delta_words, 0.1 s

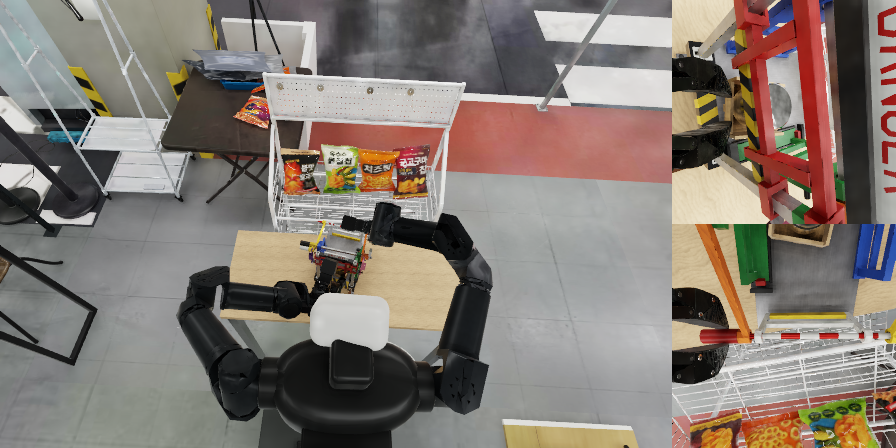R 179 1250 714, 4 90 44, 22 -44 87, 18. L 35 1310 564, 26 71 65, 93 -1 -36, 31. Camera 1408, 2 85 52, 100 -3 0

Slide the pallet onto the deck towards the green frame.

R right 0 close 18 L left 2 down 3 away 4 tipleft 1 close 2
